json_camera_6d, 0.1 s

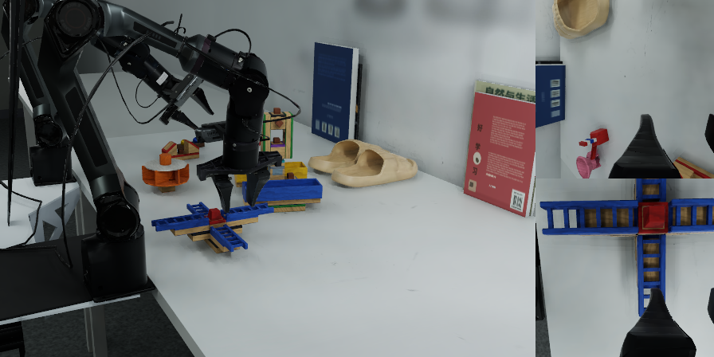R -50 37 1024, -7 84 54, 91 -18 38, 40. L -160 -145 1492, 66 62 44, -60 78 -19, 47. Camera 451, 1 -95 -30
{"right": {"position": [-0.050, 0.037, 1.024], "rotation": [-0.417, -0.518, 0.747, 0.906, -0.176, 0.384], "gripper": 0.040}, "left": {"position": [-0.160, -0.145, 1.492], "rotation": [0.453, 0.139, -0.881, -0.603, 0.775, -0.188], "gripper": 0.047}}

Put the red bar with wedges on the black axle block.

{"right": {"position": [-0.050, 0.037, 1.024], "rotation": [-0.417, -0.519, 0.747, 0.906, -0.176, 0.384], "gripper": 0.039}, "left": {"position": [-0.172, -0.150, 1.507], "rotation": [0.576, -0.038, -0.817, -0.474, 0.799, -0.371], "gripper": 0.049}}
